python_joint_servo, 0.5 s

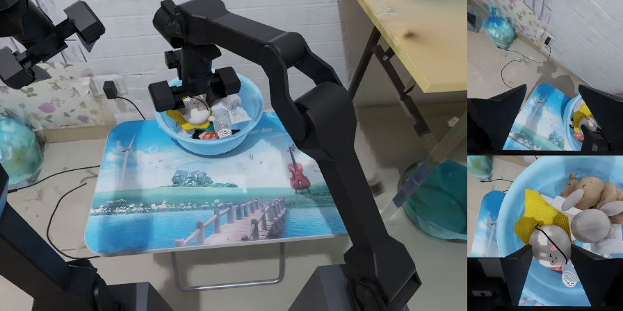R joints 35 133 124 -68 0 16, 414 60 104, 19 13 -97, 33 -94 -7, 51. L joints 8 97 95 -54 0 -27, 430 294 236, 55 9 -83, 51 -82 25, 86. Camera -97 9 578, 61 -4 -79, -8 -100 -1
right.servo_j([0.609, 2.321, 2.170, -1.185, -0.004, 0.279])
right.gripper.move(0.051)
left.servo_j([0.147, 1.697, 1.663, -0.943, -0.008, -0.477])
left.gripper.move(0.086)

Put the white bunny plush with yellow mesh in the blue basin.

right.servo_j([0.609, 2.322, 2.177, -1.192, -0.004, 0.279])
right.gripper.move(0.077)
